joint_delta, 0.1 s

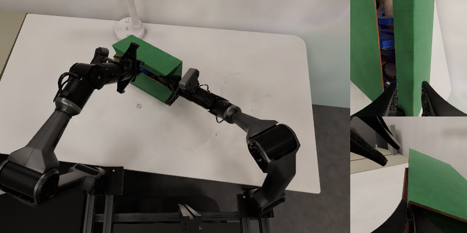R joints 27 110 -60 -40 -54 31, 364 88 199, 42 91 -4, 90 -42 -11, 2. L joints -15 79 -66 -14 45 -71, 370 171 249, 64 -29 -71, 64 -31 70, 23. Camera -23 2 878, 34 4 -94, 12 -99 0

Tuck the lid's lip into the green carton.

R498501504498498492498 L498516512487472508501
